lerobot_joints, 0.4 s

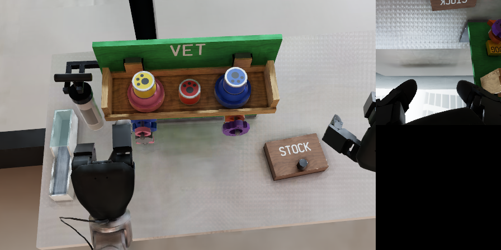R joints -44 -105 68 -11 -61 2 -60, 297 -228 232, 79 -1 -61, 1 100 0, 54, tips -14 50 130, -16 114 128, -47 42 59. L joints -21 51 -60 -29 36 63 64, 312 135 207, 92 -10 -39, 36 -24 90, 50, tips 10 54 126, 10 112 133, 45 42 55. Camera 51 56 776, 43 -4 -90, -10 -100 0
{"right_j1.pos": -43.6, "right_j2.pos": -105.1, "right_j3.pos": 67.8, "right_j4.pos": -11.0, "right_j5.pos": -61.0, "right_j6.pos": 1.5, "right_j7.pos": -59.8, "right_grip.pos": 57, "right_thumb_x.pos": -14.1, "right_thumb_y.pos": 49.9, "right_thumb_z.pos": 129.9, "right_index_x.pos": -15.9, "right_index_y.pos": 113.5, "right_index_z.pos": 127.5, "right_middle_x.pos": -47.5, "right_middle_y.pos": 42.1, "right_middle_z.pos": 59.1, "left_j1.pos": -21.3, "left_j2.pos": 51.3, "left_j3.pos": -60.4, "left_j4.pos": -28.8, "left_j5.pos": 36.1, "left_j6.pos": 62.5, "left_j7.pos": 64.0, "left_grip.pos": 52, "left_thumb_x.pos": 10.1, "left_thumb_y.pos": 53.7, "left_thumb_z.pos": 126.0, "left_index_x.pos": 10.4, "left_index_y.pos": 112.4, "left_index_z.pos": 133.4, "left_middle_x.pos": 45.1, "left_middle_y.pos": 41.8, "left_middle_z.pos": 55.5}

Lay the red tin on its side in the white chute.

{"right_j1.pos": -43.6, "right_j2.pos": -105.1, "right_j3.pos": 67.8, "right_j4.pos": -11.0, "right_j5.pos": -61.0, "right_j6.pos": 1.5, "right_j7.pos": -59.8, "right_grip.pos": 63, "right_thumb_x.pos": -14.1, "right_thumb_y.pos": 50.3, "right_thumb_z.pos": 129.9, "right_index_x.pos": -15.7, "right_index_y.pos": 112.7, "right_index_z.pos": 127.5, "right_middle_x.pos": -47.5, "right_middle_y.pos": 42.1, "right_middle_z.pos": 59.1, "left_j1.pos": -38.8, "left_j2.pos": 59.1, "left_j3.pos": -83.5, "left_j4.pos": -28.9, "left_j5.pos": 58.9, "left_j6.pos": 70.8, "left_j7.pos": 45.9, "left_grip.pos": 58, "left_thumb_x.pos": 9.9, "left_thumb_y.pos": 54.6, "left_thumb_z.pos": 126.0, "left_index_x.pos": 10.2, "left_index_y.pos": 111.6, "left_index_z.pos": 133.3, "left_middle_x.pos": 45.1, "left_middle_y.pos": 41.8, "left_middle_z.pos": 55.5}
